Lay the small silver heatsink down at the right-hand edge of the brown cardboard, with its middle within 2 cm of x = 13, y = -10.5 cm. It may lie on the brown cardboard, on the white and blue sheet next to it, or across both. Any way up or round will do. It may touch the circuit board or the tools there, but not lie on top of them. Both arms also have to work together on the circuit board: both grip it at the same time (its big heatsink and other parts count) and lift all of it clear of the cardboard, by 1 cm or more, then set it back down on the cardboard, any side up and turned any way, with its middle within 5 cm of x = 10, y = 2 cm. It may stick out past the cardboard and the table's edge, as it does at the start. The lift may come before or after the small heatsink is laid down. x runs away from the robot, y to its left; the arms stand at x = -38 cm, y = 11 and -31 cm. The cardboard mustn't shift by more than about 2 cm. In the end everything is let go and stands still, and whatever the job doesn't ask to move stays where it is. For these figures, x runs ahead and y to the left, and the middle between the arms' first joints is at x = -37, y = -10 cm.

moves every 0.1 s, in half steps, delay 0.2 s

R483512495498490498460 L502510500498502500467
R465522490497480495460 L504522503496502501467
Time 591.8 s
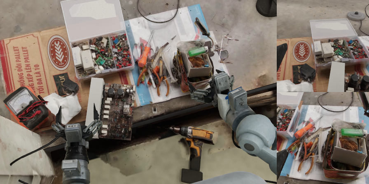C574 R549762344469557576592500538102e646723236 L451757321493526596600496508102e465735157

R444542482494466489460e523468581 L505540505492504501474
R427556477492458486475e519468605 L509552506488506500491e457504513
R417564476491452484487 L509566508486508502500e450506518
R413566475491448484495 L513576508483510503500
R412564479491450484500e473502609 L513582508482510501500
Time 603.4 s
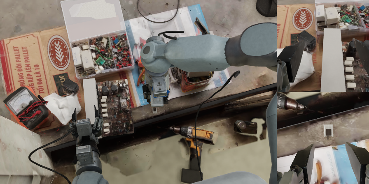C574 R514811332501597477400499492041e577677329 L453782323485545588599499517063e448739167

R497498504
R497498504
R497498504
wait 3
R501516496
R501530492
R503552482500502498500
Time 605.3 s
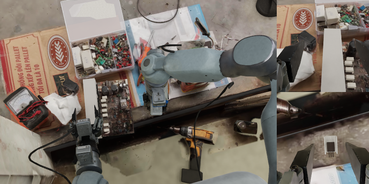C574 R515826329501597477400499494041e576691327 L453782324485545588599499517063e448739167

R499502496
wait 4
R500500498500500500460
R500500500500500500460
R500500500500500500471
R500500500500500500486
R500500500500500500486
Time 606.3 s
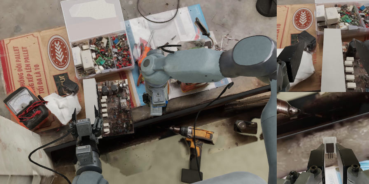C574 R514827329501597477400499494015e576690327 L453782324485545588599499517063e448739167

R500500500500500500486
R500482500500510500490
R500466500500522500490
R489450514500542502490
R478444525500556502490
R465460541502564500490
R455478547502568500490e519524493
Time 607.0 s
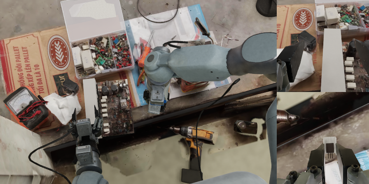C574 R514821330496597477401499517015e581689327 L453782324485545588599499517063e448739167

R452490555500570502490e512538490
R452496555498572502490
R453496559500568500490
R452498555502564502490
R462498542502548502490
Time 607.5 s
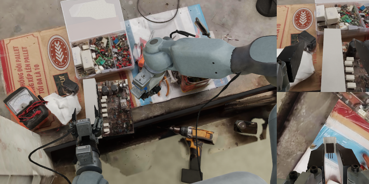C574 R503816341484597484429500571015e584693326 L453782324485545588599499517063e448739167

R475498530500534500490
R485496518500518500490
R492498509500506502490
hold
hold
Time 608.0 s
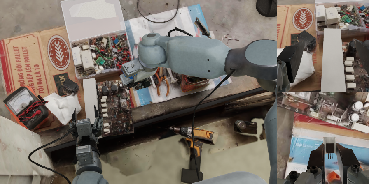C574 R496816349479597491454499589015e582697325 L453782324485545588599499517064e448739167

R499498504
R499498504
hold
hold
hold
hold
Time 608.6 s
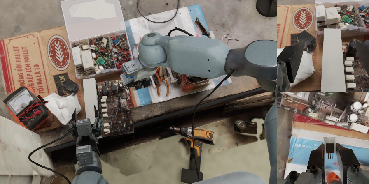C574 R496816349479597491455499589015e582698325 L453782324485545588599499517064e448739167

hold
R500514500
R500530500
R500542498
R502544498
R504536501
R502526500
R500514500
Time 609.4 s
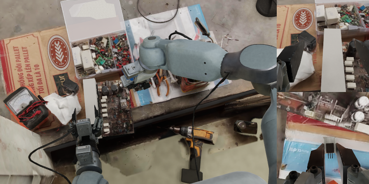C574 R496824349478597490455499589015e580702323 L453782324485545588599499517064e448739167

R500506498
hold
hold
R500502498500500498514
R500502498500500498513
R500500500500500498511
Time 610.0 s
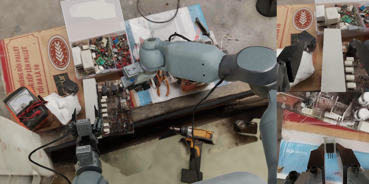C574 R496826350478597490456499590016e578703323 L453782324485545588599499517064e448739167

hold
hold
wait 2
R500482500
R500466500
R504438499
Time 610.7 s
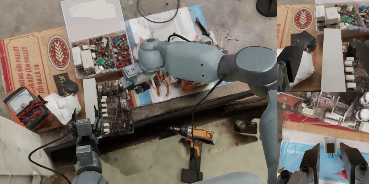C574 R496826349479597491456499590027e579702323 L453782324485545588599499517064e448739167

R509416497
R521408497
R530410493
R526432490
R515448492
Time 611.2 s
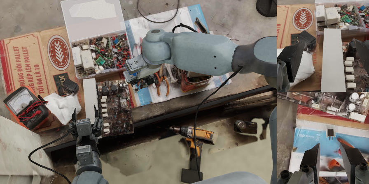C574 R501809350480598491456499590027e586693325 L453782324485545588599499517064e448739167

R505474493
R501490496
R497498495
R496498497
R496498497
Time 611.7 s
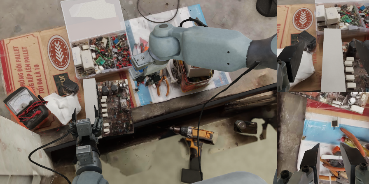C574 R504801349480598491455499590027e593688326 L453782324485545588599499517064e448739167

R496498497
hold
hold
hold
hold
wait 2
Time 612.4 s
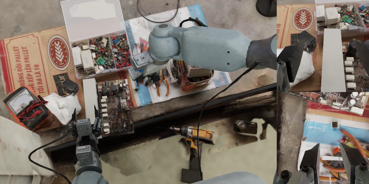C574 R504801349479597491455499590027e593688326 L453782324485545588599499517064e448739167

hold
hold
hold
hold
hold
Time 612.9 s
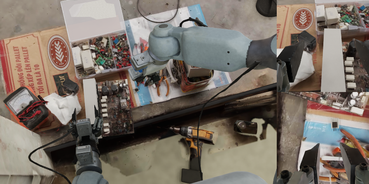C574 R504801349479597491455499590027e593688326 L453782324485545588599499517064e448739167

hold
hold
hold
hold
hold
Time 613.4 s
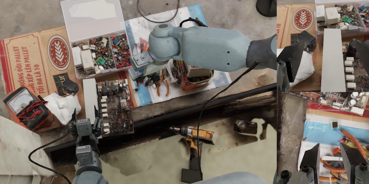C574 R504801349479597491455499590027e593688326 L453782324485545588599499517064e448739167

done
